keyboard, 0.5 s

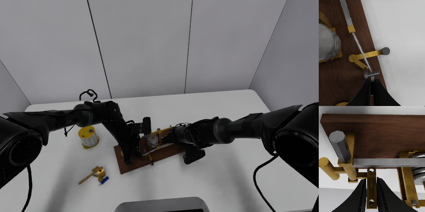R 50 558 430, -26 77 58, -92 -2 -39, 10. L -82 575 362, 35 94 -4, 6 -6 -100, 3. Camera 635, -1 69 73, 100 1 0

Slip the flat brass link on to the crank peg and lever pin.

R> a1 w1 x10 L> x3
